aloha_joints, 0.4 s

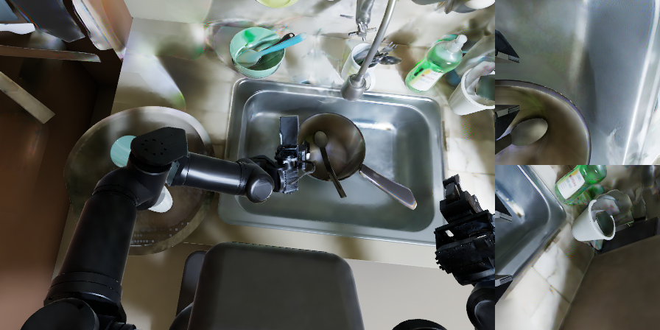R joints 48 -39 -38 -146 -99 21 -65, 331 -436 289, 69 -37 -62, -63 -73 -26, 54. L joints 120 171 70 -80 119 -20 53, 471 -91 62, 62 -17 -77, 3 -97 24, 44. Camera 138 31 985, 27 2 -96, 12 -99 2
[2.094, 2.980, 1.220, -1.405, 2.077, -0.357, 0.932, 0.42, 0.830, -0.689, -0.671, -2.551, -1.725, 0.370, -1.132, 0.51]

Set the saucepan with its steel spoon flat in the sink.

[2.032, 2.869, 1.273, -1.679, 2.033, -0.365, 1.109, 0.47, 0.830, -0.689, -0.671, -2.551, -1.725, 0.370, -1.132, 0.51]
